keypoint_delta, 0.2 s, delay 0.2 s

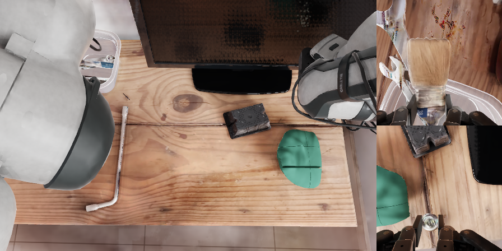R 329 769 304, 1 100 -1, 14 0 99, 24. L -326 775 447, -23 94 -23, -18 19 96, 39. Camera 884, 0 95 31, 100 0 0

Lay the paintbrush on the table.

R500500500503500524496500476 L494435483506493462492508536
